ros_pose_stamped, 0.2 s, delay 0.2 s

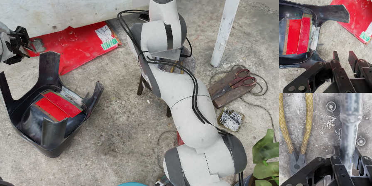R 685 25 286, 1 -4 -100, 0 100 -4, 27. L 507 488 429, 31 -5 -95, 94 -16 31, 24. Camera 82 -26 1226, 41 9 -91, 22 -97 0
right_pose: {position: {x: 0.6850, y: 0.0250, z: 0.2858}, orientation: {x: -0.002, y: 1.000, z: -0.020, w: 0.006}}
right_gripper: {position: 0.0268}
left_pose: {position: {x: 0.5071, y: 0.4884, z: 0.4286}, orientation: {x: 0.753, y: 0.638, z: 0.101, w: 0.120}}
left_gripper: {position: 0.0238}

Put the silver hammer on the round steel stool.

right_pose: {position: {x: 0.6845, y: 0.0240, z: 0.2895}, orientation: {x: -0.005, y: 1.000, z: -0.019, w: 0.003}}
right_gripper: {position: 0.0450}
left_pose: {position: {x: 0.5070, y: 0.4884, z: 0.4284}, orientation: {x: 0.754, y: 0.638, z: 0.101, w: 0.120}}
left_gripper: {position: 0.0241}
